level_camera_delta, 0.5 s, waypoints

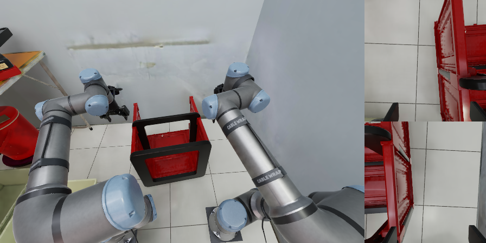R 202 573 539, 0 99 10, 99 -1 13, 88. L -370 599 578, 0 99 16, 99 -2 11, 88. Camera 1062, -1 73 68, 100 1 0

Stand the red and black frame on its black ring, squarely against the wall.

R416583528448494493500 L556556608463494497500
